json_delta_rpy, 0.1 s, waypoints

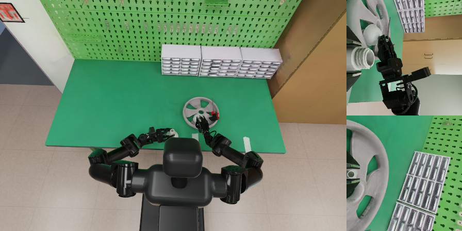R 551 -151 91, 92 29 -26, 35 -91 23, 13. L 398 44 137, 36 -93 -10, -93 -36 -1, 35. Camera -151 36 1397, 48 1 -88, 5 -100 2

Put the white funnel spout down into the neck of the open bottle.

{"right": {"position": {"x": 0.0, "y": 0.0, "z": 10.0}, "rotation": {"roll": -0.6, "pitch": -0.2, "yaw": 0.3}, "grip": 0.00}, "left": {"position": {"x": 1.0, "y": 1.7, "z": -1.8}, "rotation": {"roll": 0.5, "pitch": 0.4, "yaw": 0.3}, "grip": 0.00}}
